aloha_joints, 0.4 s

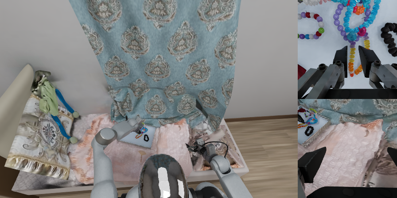R joints -105 43 56 128 47 -34 -8, 413 -315 275, 77 25 -58, 30 -95 -2, 98. L joints -18 -77 99 -50 -94 32 9, 640 91 45, 24 -17 -96, -71 -70 -5, 21. Camera -69 42 1345, 66 -4 -75, -7 -100 0
[-0.320, -1.350, 1.731, -0.875, -1.641, 0.563, 0.155, 0.21, -1.828, 0.756, 0.979, 2.229, 0.816, -0.595, -0.141, 1.00]

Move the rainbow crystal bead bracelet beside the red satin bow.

[-0.293, -1.372, 1.739, -0.826, -1.634, 0.552, 0.176, 0.21, -1.828, 0.756, 0.979, 2.229, 0.816, -0.595, -0.141, 1.00]
